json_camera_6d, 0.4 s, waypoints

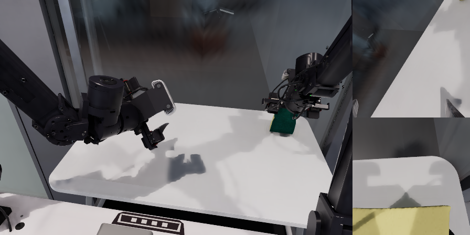R 335 -17 775, 14 23 96, 98 13 -17, 61. L -48 -22 630, 54 -20 82, 44 90 -7, 87. Camera 492, 1 -83 -56
{"right": {"position": [0.335, -0.017, 0.775], "rotation": [0.161, -0.965, 0.209, 0.977, 0.125, -0.172], "gripper": 0.061}, "left": {"position": [-0.048, -0.022, 0.630], "rotation": [0.723, -0.396, -0.566, 0.437, 0.897, -0.070], "gripper": 0.087}}

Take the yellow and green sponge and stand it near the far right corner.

{"right": {"position": [0.336, -0.016, 0.777], "rotation": [0.157, -0.965, 0.212, 0.976, 0.119, -0.180], "gripper": 0.020}, "left": {"position": [-0.048, -0.021, 0.632], "rotation": [0.726, -0.395, -0.563, 0.435, 0.898, -0.070], "gripper": 0.088}}
